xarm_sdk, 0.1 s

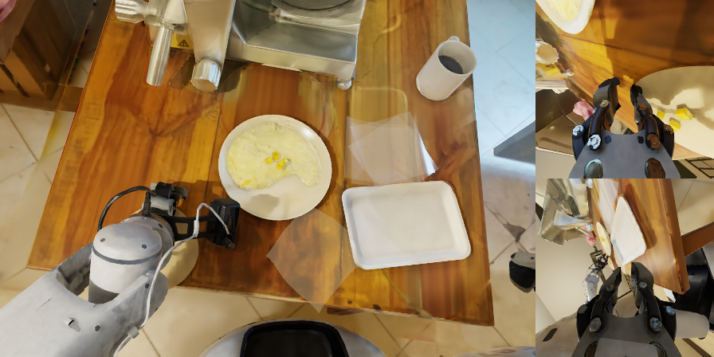R 242 -273 94, 56 64 -52, -39 -35 -85, 15. L 374 283 16, 62 -9 -78, -77 13 -62, 18. Camera 151 197 698, 36 -12 -93, -4 -99 11
right.set_servo_cartesian([242.1, -273.4, 94.1, -121.2, 3.0, -43.1])
right.set_gripper_position(107)
left.set_servo_cartesian([374.0, 283.3, 15.8, -141.4, 0.4, -99.2])
left.set_gripper_position(126)

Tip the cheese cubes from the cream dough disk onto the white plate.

right.set_servo_cartesian([241.9, -273.3, 94.3, -121.3, 3.1, -43.1])
right.set_gripper_position(111)
left.set_servo_cartesian([355.5, 284.8, 9.9, -142.9, 0.1, -99.3])
left.set_gripper_position(141)
